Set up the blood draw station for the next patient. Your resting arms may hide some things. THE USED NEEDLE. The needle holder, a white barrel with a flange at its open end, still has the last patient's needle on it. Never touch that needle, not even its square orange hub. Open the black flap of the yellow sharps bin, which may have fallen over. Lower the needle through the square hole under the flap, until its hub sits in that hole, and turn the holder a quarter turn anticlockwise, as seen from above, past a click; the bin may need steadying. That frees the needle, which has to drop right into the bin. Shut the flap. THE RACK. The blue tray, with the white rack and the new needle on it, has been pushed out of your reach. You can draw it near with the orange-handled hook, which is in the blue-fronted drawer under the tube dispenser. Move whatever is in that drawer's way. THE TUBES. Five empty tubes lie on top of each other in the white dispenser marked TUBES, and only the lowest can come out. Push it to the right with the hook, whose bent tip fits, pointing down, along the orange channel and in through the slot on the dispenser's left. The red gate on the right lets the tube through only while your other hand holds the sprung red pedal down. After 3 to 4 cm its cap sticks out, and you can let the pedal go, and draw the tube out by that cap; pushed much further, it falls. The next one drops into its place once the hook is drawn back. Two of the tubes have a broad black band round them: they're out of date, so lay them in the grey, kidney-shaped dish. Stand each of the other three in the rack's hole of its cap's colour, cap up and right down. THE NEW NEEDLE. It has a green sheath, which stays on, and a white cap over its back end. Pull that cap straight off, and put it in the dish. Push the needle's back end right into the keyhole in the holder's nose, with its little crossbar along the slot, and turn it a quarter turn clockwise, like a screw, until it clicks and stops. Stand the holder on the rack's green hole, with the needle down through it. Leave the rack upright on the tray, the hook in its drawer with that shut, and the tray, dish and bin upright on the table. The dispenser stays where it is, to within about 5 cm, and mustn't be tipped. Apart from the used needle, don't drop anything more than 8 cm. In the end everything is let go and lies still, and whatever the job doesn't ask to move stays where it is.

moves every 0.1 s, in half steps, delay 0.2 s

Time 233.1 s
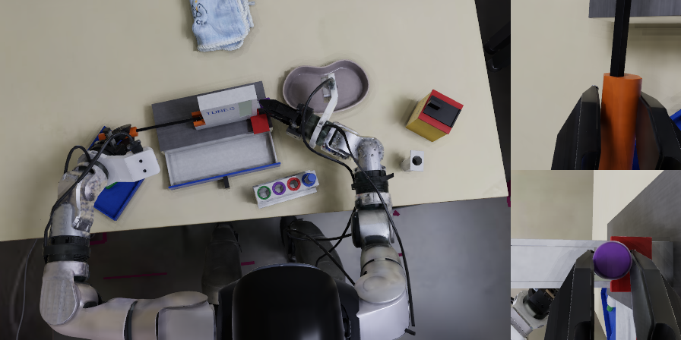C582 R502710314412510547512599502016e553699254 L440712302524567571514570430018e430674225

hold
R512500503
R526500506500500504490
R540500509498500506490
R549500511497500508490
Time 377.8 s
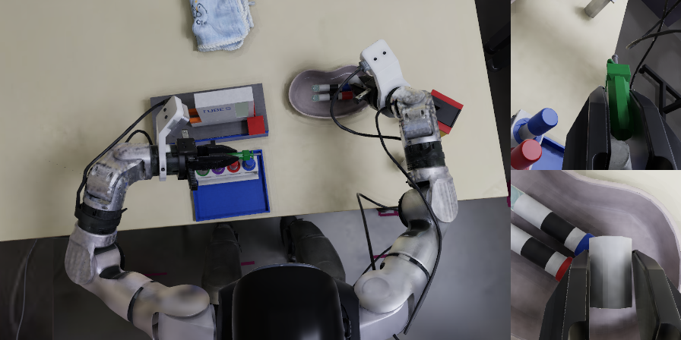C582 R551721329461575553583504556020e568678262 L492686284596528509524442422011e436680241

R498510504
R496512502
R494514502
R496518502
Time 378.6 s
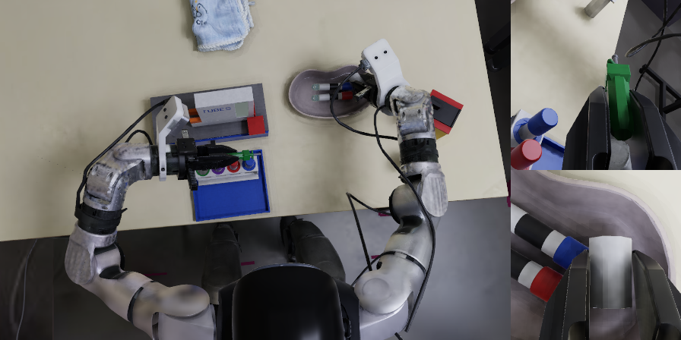C582 R552724330461574555584503555020e566679264 L492686284596528509524442422011e436680241

R496510494496498496490
R494510494496498496490
R495510492496498496490
R495510492494498496490
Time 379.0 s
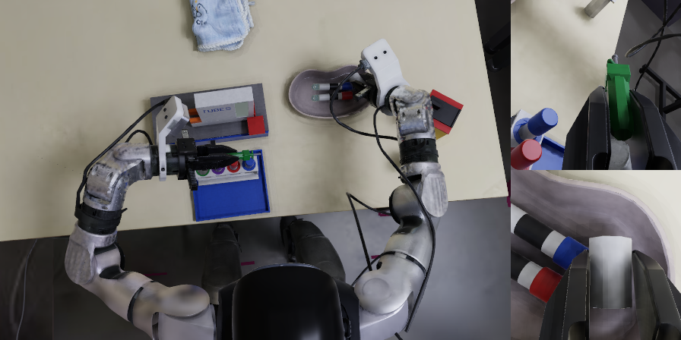C582 R552724331462574555584502555020e566679263 L492686284596528509524442422011e436680241

R497510492494498498490
R496510494494498498490
R496510494
R496510494
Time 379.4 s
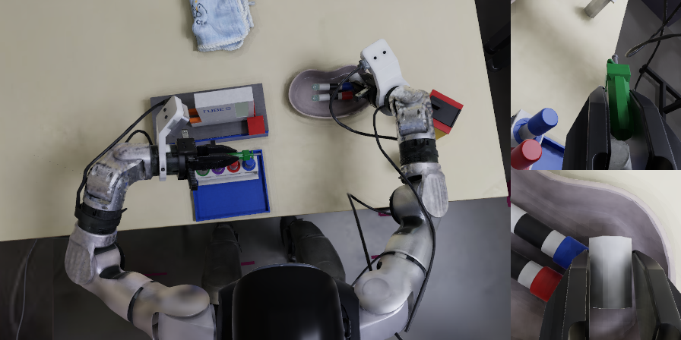C582 R552724330462574555584502555020e566679263 L492686284596528509524442422011e436680241

R496510494
R496510494
R496510494
R494510494
R494510494
R496510494
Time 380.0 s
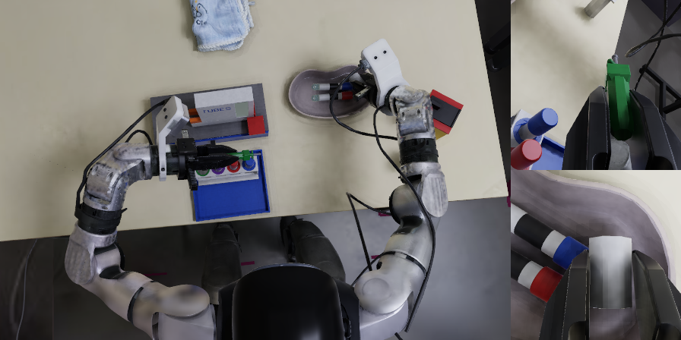C582 R552724330462574555584503555020e566679263 L492686284596528509524442422011e436680241

R496510494
R496510494496498498524
R496510494496498498523
R496510494496498498518
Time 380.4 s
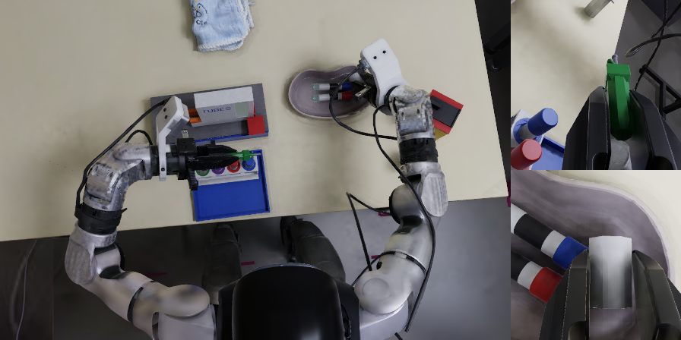C582 R552724331462574555584502555024e565679264 L492686284596528509524442422011e436680241

R498510494
R500508494
R500508494
R500508494
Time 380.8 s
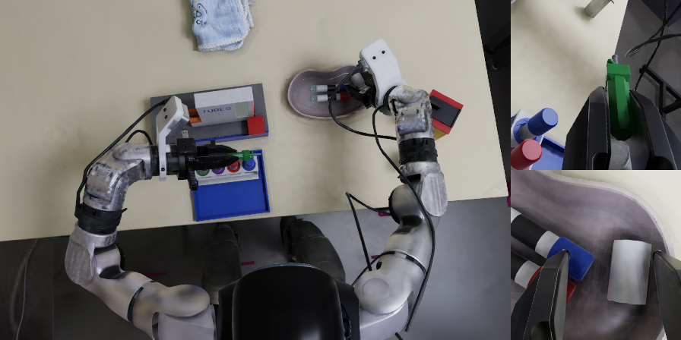C582 R551724330461574554583503556041e565679264 L492686284596528509524442422011e436680241

R500508494
R500508494
R500490494
R500472494
R501448492498500498500
R497430492502502500500
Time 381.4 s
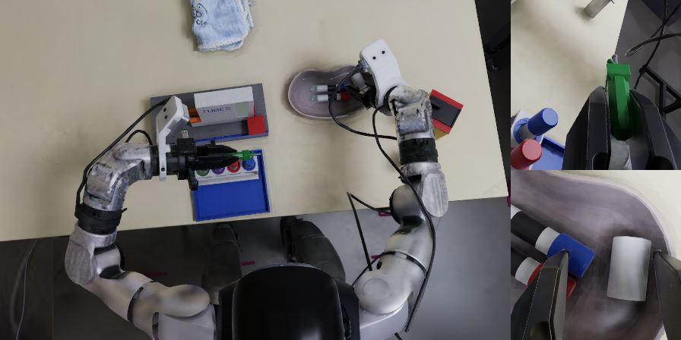C582 R552724330463576554584502555042e566678263 L492686284596528509524442422011e436680241

R504418474504510502500
R511416455504516502500
R516434439504520502500
R514446435506520504500
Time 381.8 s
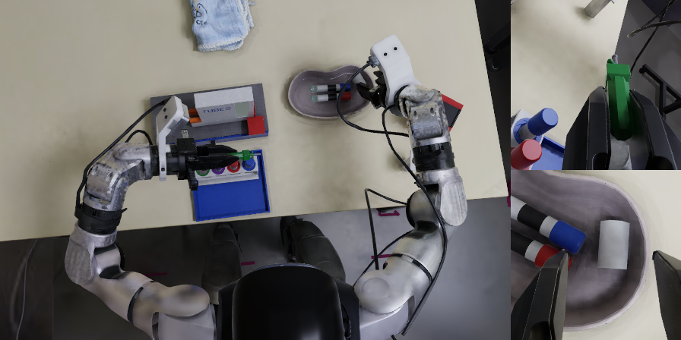C582 R556714326467577555587501549042e573676260 L492686284596528509524442422011e436680241

R514456443506518504500
R518460445508520503500e517532459
R526470442510524501500e509542456
R530476438510526501500
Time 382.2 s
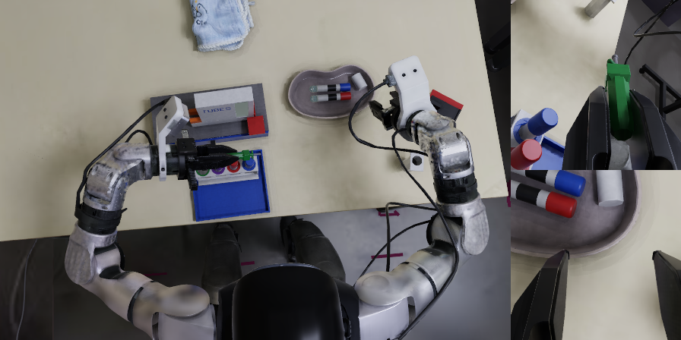C582 R560708314475577559593502537042e580678250 L492686284596528509524442422011e436680241

R534474438510526501500
R534478436508524501500
R532484436508522499500
R526494436508522501500
